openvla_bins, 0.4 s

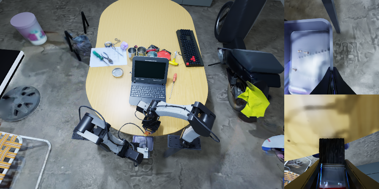R 45 229 938, -12 73 67, 91 35 -22, 39. L -10 372 979, 47 26 84, -5 96 -27, 4. Camera 987, 2 -47 -88

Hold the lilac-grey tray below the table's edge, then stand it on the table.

119 147 118 128 127 125 0 128 128 128 128 128 128 0
